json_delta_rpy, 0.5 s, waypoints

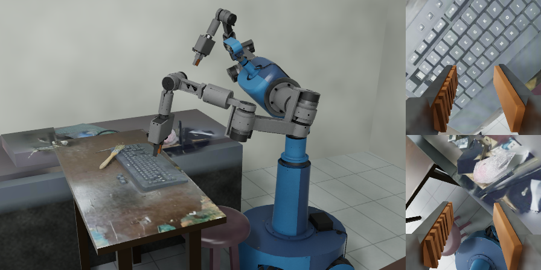R 402 -485 310, 46 1 -89, -54 -79 -29, 30. L 698 244 104, 18 -11 -98, -51 -86 0, 27. Base. Camera 855 1915 784, -19 -92 -34, -98 20 0

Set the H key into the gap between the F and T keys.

{"done": true}
